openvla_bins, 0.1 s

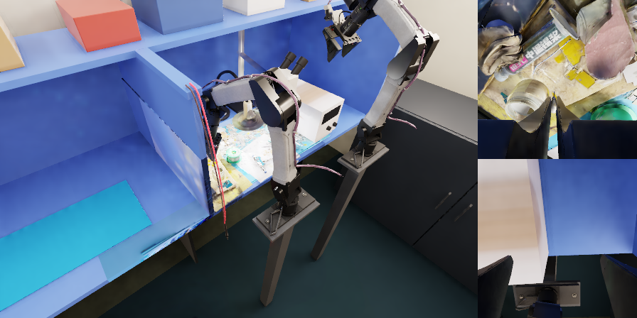R 394 -420 1012, -30 34 89, 81 -41 43, 87. L -102 -6 936, -29 77 57, 17 -54 82, 5. Camera 713, 0 -72 -70

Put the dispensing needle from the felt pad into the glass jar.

128 128 128 128 128 128 255 128 128 128 128 128 128 0
